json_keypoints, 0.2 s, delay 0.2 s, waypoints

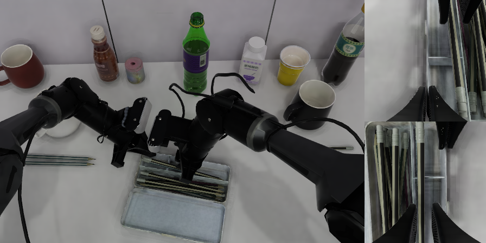R 332 9 58, 6 30 -95, 98 -22 -1, 13. L 372 81 28, -15 -65 -75, -98 20 2, 2. Camera 5 1 713, 55 1 -84, 0 -100 -1
{"right": {"points": [324.7, -27.0, 172.5, 316.1, 12.3, 58.2, 348.4, 5.0, 58.0]}, "left": {"points": [390.5, 158.5, 118.1, 361.7, 83.1, 28.6, 383.3, 78.6, 28.2]}}

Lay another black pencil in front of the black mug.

{"right": {"points": [322.9, -22.2, 170.1, 315.5, 16.9, 55.7, 346.8, 10.1, 55.8]}, "left": {"points": [389.1, 158.5, 118.4, 362.7, 82.8, 28.6, 382.3, 78.8, 28.4]}}
